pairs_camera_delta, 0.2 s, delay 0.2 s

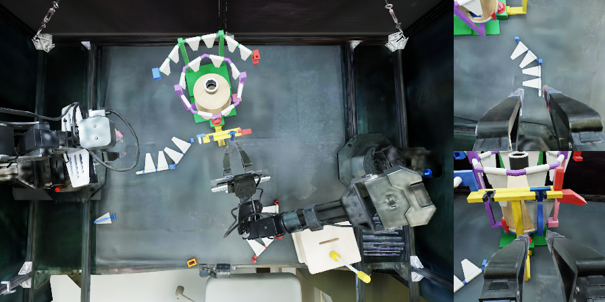R 15 -10 702, -20 -95 25, 98 -20 5, 19. L -236 -8 573, 46 3 89, 20 97 -13, 21. Camera 857, 2 -9 -100

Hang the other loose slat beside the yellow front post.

R: position x=-3 y=+18 z=-9 rotation rx=-0.6 ry=-1.8 rz=-2.1 grip=+1 | L: position x=+4 y=+20 z=+20 rotation rx=-3.5 ry=-3.9 rz=+1.7 grip=+1
